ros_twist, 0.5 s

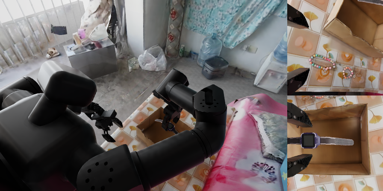R 469 -151 187, 1 0 -100, 98 -21 1, 40. L 286 78 105, 22 -49 -84, -95 -30 -8, 61. Camera -53 -360 963, 57 43 -70, 60 -80 0

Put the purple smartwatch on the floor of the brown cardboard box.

right_twist: {linear: {x: 0.004, y: 0.001, z: -0.203}, angular: {x: 0.01, y: 0.00, z: -0.01}}
right_gripper: {position: 0.000}
left_twist: {linear: {x: -0.053, y: -0.132, z: -0.107}, angular: {x: 0.23, y: 0.16, z: -0.73}}
left_gripper: {position: 0.060}
